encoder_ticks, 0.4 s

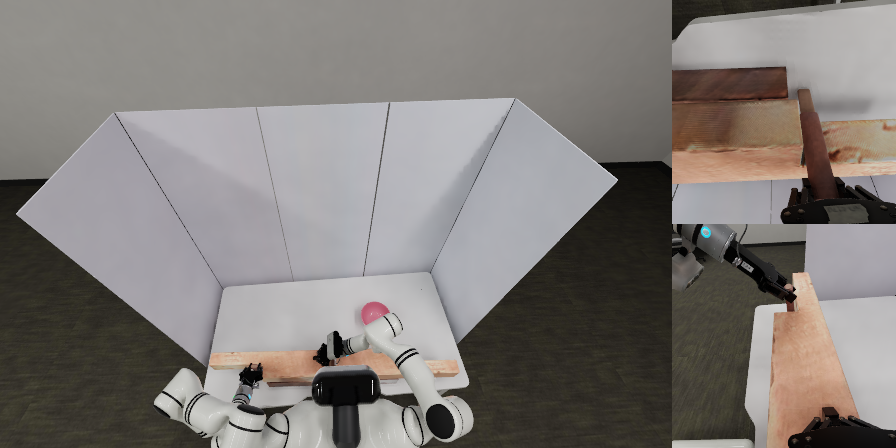R joints 99 110 128 -70 -76 48 -163, 281 93 157, 1 72 -70, 100 -2 0, 0. L joints -26 -66 -153 112 54 -81 34, 252 341 182, 76 -2 -64, 2 100 0, 30. Camera -77 34 1421, 66 -4 -75, -5 -100 1
3173,3296,3508,1250,1180,2591,190,0,1756,1297,306,3327,2662,1124,2440,30

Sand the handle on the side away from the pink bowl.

3175,3297,3506,1246,1181,2585,191,0,1755,1314,313,3307,2678,1139,2408,0
